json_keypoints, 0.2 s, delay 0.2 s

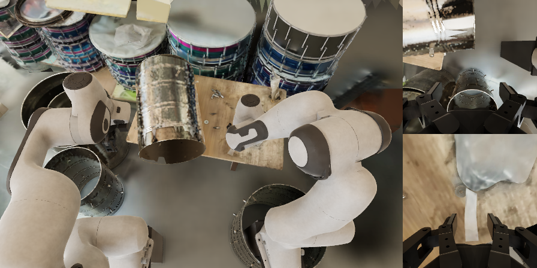R 429 -184 56, -1 0 -100, -62 -78 1, 45. L 335 307 316, 2 0 -100, -100 0 -2, 85. Camera -87 30 1123, 46 -3 -88, -5 -100 1
{"right": {"points": [430.3, -183.3, 175.7, 449.5, -158.3, 55.4, 409.2, -209.2, 55.9]}, "left": {"points": [332.5, 306.8, 435.9, 282.6, 307.1, 314.7, 387.5, 306.8, 317.0]}}

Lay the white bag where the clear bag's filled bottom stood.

{"right": {"points": [427.9, -181.2, 152.0, 447.7, -156.8, 31.7, 406.8, -207.1, 32.2]}}
